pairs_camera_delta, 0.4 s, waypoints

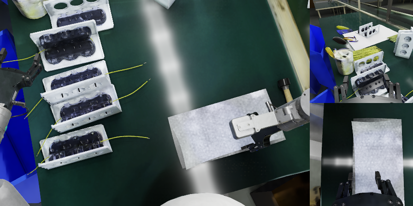R 225 85 976, -45 36 82, -32 -92 23, 45. L -305 -102 870, 16 -86 49, 99 16 -4, 70. Camera 1062, 0 -25 -97

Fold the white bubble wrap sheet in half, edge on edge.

done
